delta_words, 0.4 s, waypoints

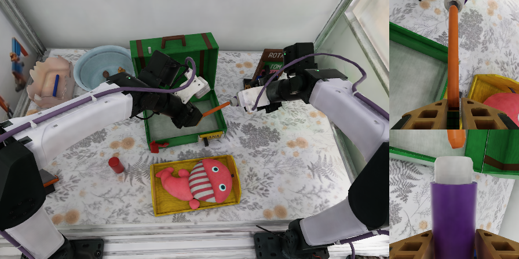R 204 548 420, -42 80 42, -31 -56 77, 32. L 37 540 340, 69 71 15, 49 -31 -81, 10. Camera 702, 5 88 48, 100 -6 0

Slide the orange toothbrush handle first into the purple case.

R left 24 up 1 near 6 tipaway 1 ccw 4 close 10 L right 1 down 1 tipaway 0 close 2
